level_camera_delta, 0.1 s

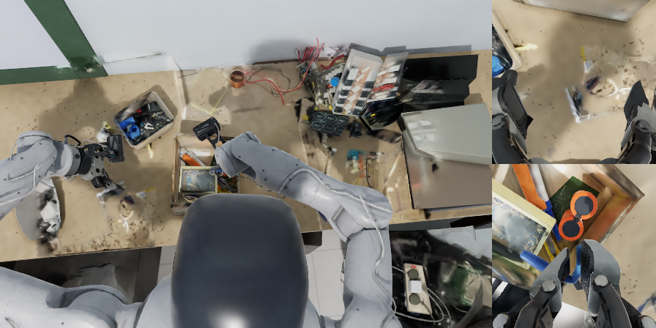R -44 1159 388, -16 95 27, 83 -2 56, 10. L -342 1124 341, 56 82 11, 19 0 -98, 98. Camera 1306, 1 95 31, 100 -1 0

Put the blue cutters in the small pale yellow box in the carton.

R444504479504487500490 L500500500500500500499
